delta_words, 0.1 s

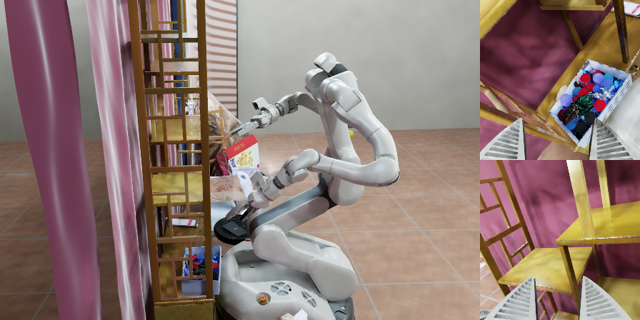R -13 557 1890, -77 29 -57, -51 26 82, 54. L -17 816 1548, -68 71 19, 63 43 64, 79. Camera 1172, 0 34 94, 100 0 0

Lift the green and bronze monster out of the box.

R left 1 up 13 near 15 tipnear 2 ccw 3 close 10 L left 15 down 18 away 2 tipnear 7 cw 7 tipright 2 close 7
